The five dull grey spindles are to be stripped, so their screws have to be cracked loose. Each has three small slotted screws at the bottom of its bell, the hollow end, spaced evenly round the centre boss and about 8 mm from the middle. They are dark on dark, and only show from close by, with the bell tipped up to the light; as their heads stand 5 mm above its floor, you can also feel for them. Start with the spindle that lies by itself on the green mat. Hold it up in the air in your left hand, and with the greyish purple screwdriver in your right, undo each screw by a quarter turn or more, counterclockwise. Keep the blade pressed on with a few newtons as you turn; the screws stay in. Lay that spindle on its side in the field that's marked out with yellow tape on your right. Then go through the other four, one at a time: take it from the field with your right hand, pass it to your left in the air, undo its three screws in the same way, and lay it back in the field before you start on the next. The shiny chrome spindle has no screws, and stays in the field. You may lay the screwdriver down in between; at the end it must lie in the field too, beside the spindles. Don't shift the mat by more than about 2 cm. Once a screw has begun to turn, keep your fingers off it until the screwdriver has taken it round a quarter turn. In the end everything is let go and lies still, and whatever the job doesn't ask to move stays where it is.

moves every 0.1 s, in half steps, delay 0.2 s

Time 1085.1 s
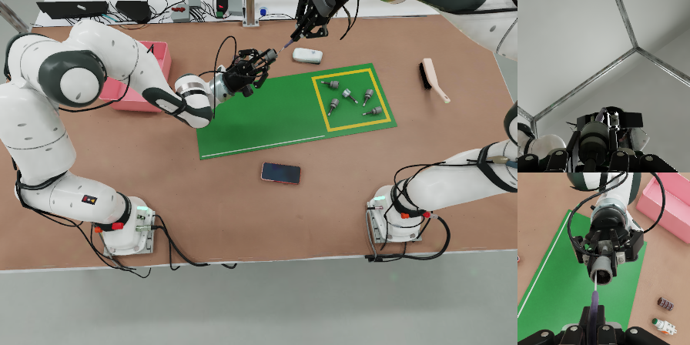C572 R530652406447585495452475584010e629586308 L515664403582446520455461580030e396610342

R538484504 L504506494
R536484506 L500510496
R534484507 L498510498
R534484507 L494508504
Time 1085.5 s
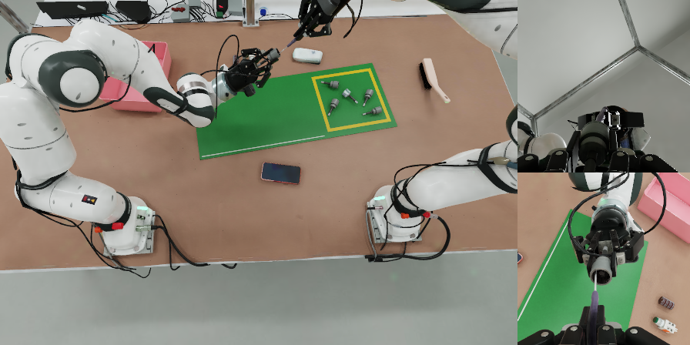C572 R532651406447585494452476584010e630586307 L517663402582446518456461581030e396611342

R532482505 L490502508
R530482505 L488498507
R532476501492514498490 L486494503514486503490
R536472500482524495490 L486492501528478505490
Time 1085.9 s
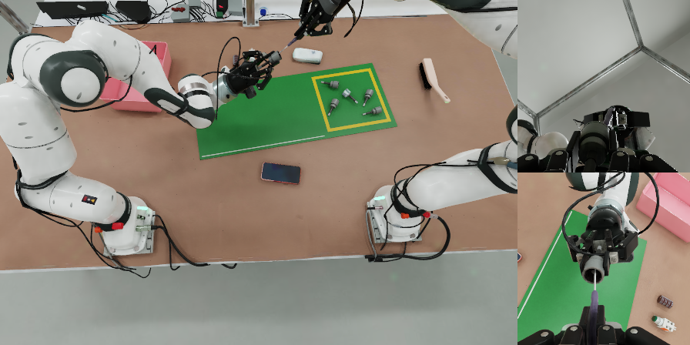C572 R532651406447585495452475584010e630586307 L518664400583446517457461582030e396611342

R536472496472534495490 L484490499538472508490
R532472489466538495490 L484488497542468508490
R530478489464540496490 L484488497546466510490
R526482491464540496490 L484488497548464510490
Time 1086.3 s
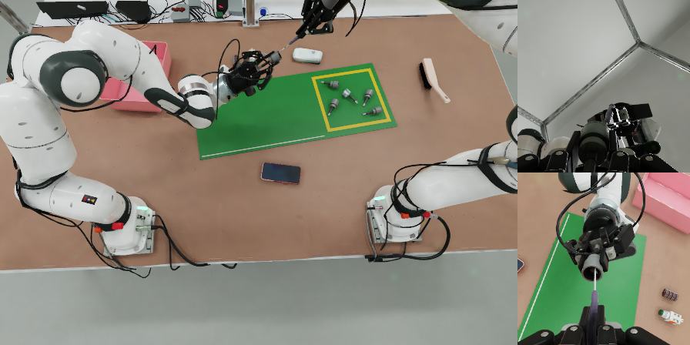C572 R534650407447585494461483590010e630586307 L518664400583446517452451573030e396611342

R520488491462542498491 L484488497550464510490
R516490491462542498491 L484486497550462510490
R516492491460540498491 L484486499536472507490
R518492491460540496491 L484484501522480505490
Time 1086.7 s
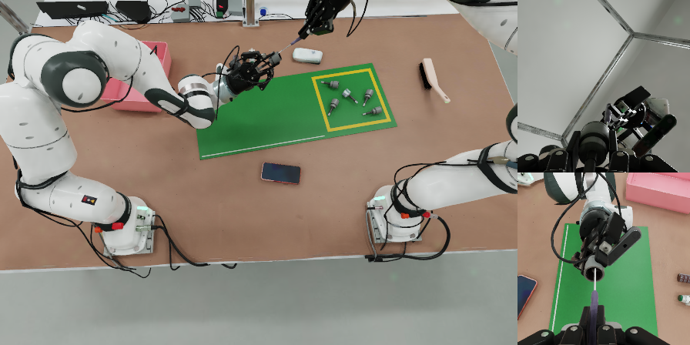C572 R535649405446584490480499598010e630586308 L518665400583446517446433551030e397611342

R518492493460540496491 L482482503510486500490
R518490495460540496491 L482480503506490500490
R516488497470530499491 L484480503504490500490
R516488499480518499491 L484482501504490500490
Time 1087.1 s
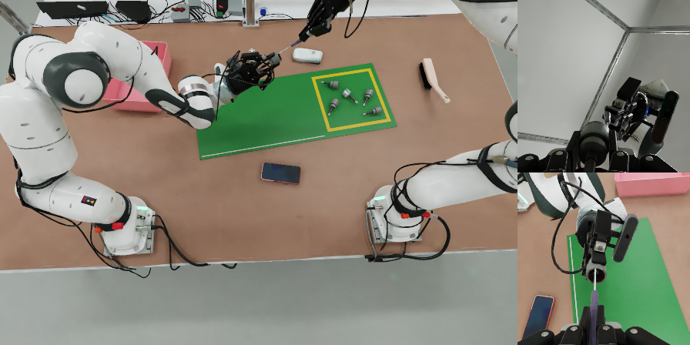C572 R535650403445582486499516599010e630586308 L518665400583447516445427540030e397611342

R514488499488510499491 L486484499502492500490
R516486499492506500491 L488490494
R516486499494504500491 L490496496
R516486499494504500491 L494502498
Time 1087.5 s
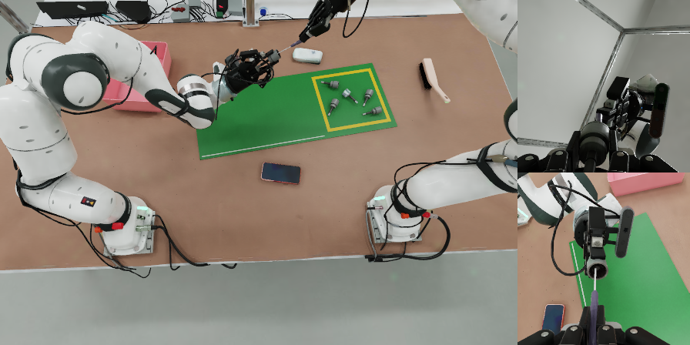C572 R535650403444581484507524597010e630586309 L517663400582446518443426537030e398610340

R514486501496504500491 L496504502
R510488500 L500506504
R506492498 L502504504
R502496496 L504502504
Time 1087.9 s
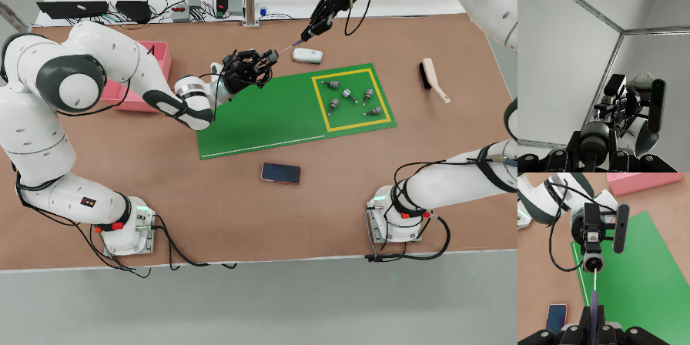C572 R537649403444581483509526596010e630586309 L515662400582447519443426536030e397608338

R500498496 L504502504
R500500496 L504502504
R500500496 L504502504
R500500496 L504502504
R500500496 L504502504
R500502496 L504502504
R500502496 L504502504
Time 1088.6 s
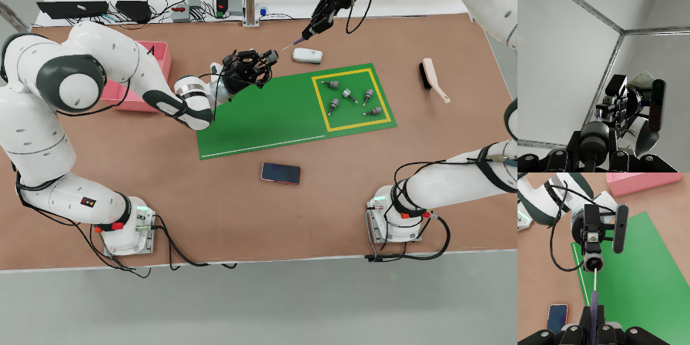C572 R537648404443581483509526596010e630586309 L515662400582447519443426536030e397608338

R500504496 L504502504
R500504496 L504500502
R500504498
R502504498
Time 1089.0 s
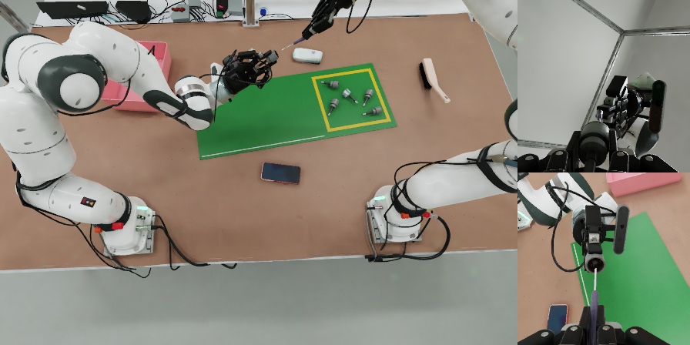C572 R537648403443581483509526596010e630586309 L515663400582446519443426537030e397608339

hold
hold
hold
hold
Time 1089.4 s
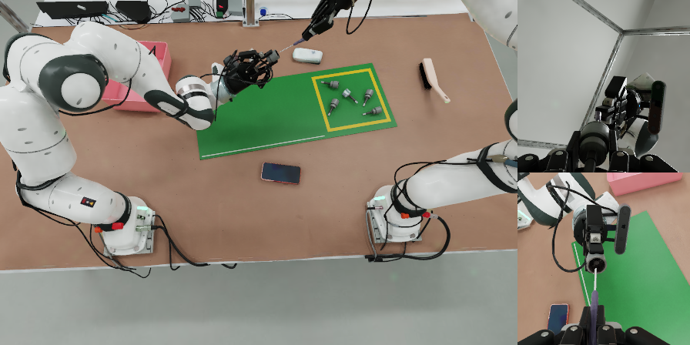C572 R537648403444581483509527596010e630586308 L516663400582446519443426537030e398609339

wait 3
R494500504
R490500504500500498491
R486502503
R482504503
R480506505502498496491
R480508507
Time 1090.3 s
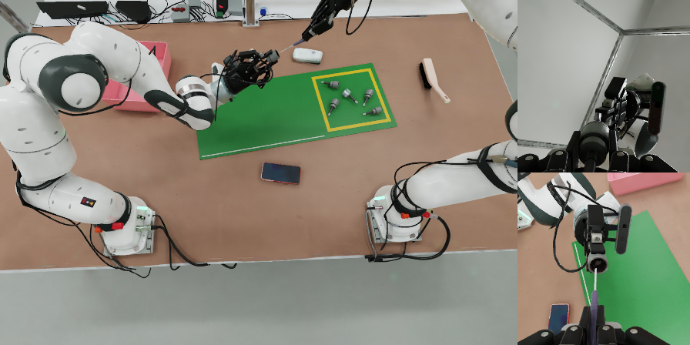C572 R537648402444581483509527596010e630586308 L516663400582446519443426537030e398609339

R484510511
R487512517
R489514522
R489516524
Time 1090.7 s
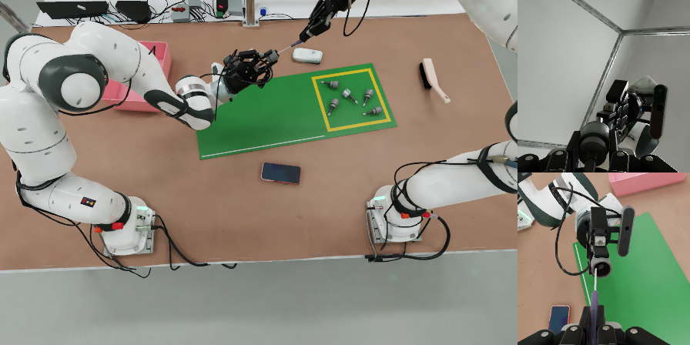C572 R535648402444581483509526596010e630586308 L516662400582446519443427537030e398609339

R489516522
R489514520
R489512518
R487512517
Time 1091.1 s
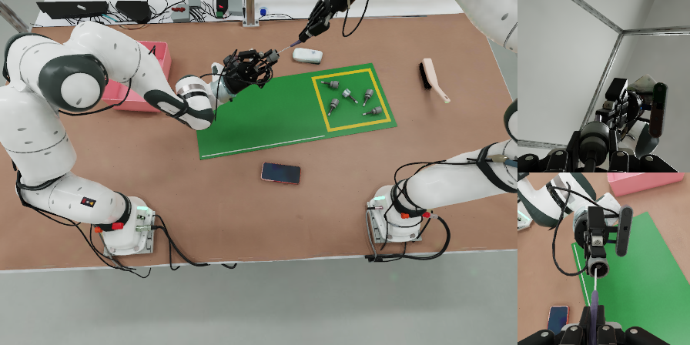C572 R535649402444581483509526596010e630586309 L516662400582446519443427537030e398609339

R487512515
R487512515
R489510516
R491510516
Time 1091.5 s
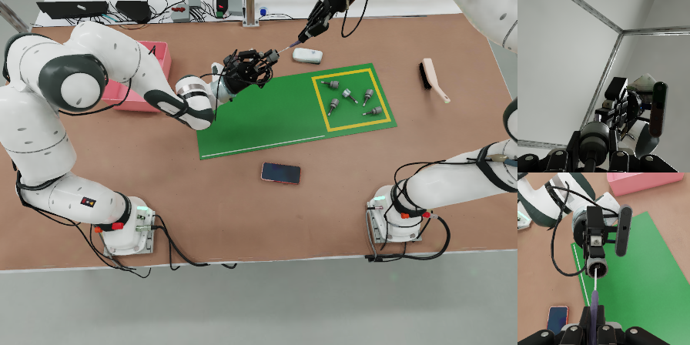C572 R534650403444581483509526596010e630586309 L516662400582446519443427536030e398609339

R491508516
R491508516
R493504514
R498500510
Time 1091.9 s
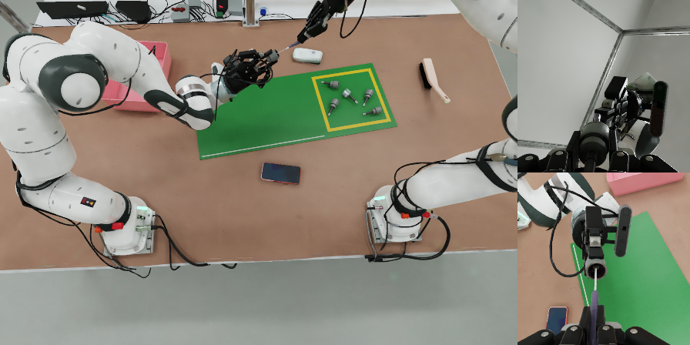C572 R534651403444581483509526596010e629587310 L516662400582446519443427536030e398609339

R500498506
hold
R502498496
R502498494
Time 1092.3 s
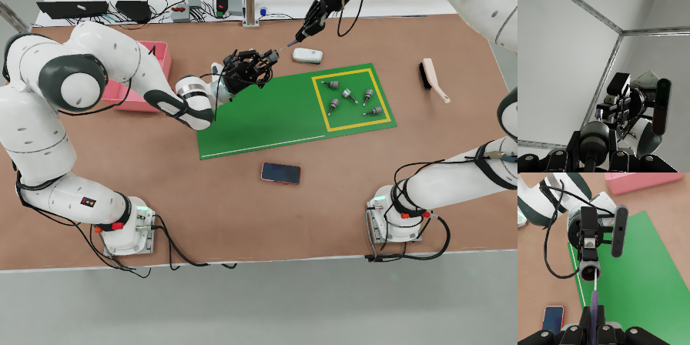C572 R533651405445582483509525596010e628587312 L516663400582446519443426537030e397609339

R504498494
R504500494
R504498494
R504498496
R504498496
R504498496
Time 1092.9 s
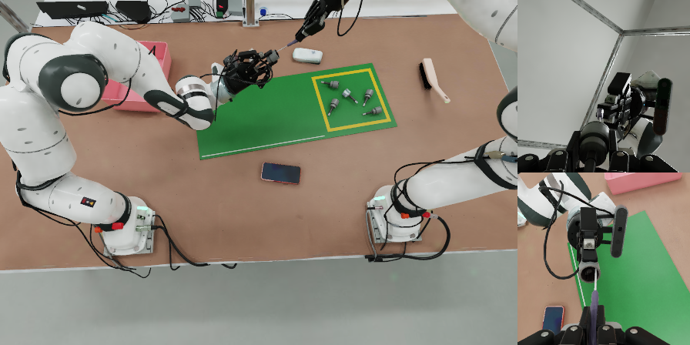C572 R533651405445582483509526596010e628587312 L516663400582446519443426537030e398609339

R504498498
R504498498
R504498498
hold
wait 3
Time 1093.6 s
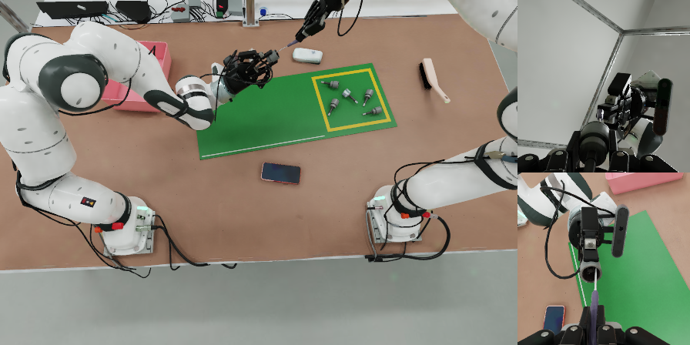C572 R533651405445582483509526596010e628587312 L516663400582446519443426537030e398609339

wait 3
R500506498
R498506498
R498508498
R498508498
R496508498
R496508500
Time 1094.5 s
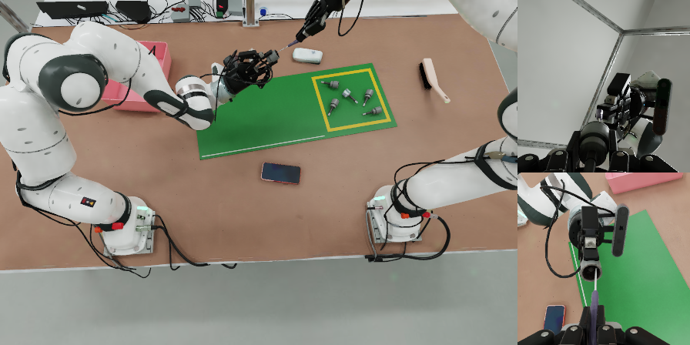C572 R533651404445582483509526596010e628587312 L516663400582446519443426537030e397609339

R494508500
R494508500
R492506500
R490506502
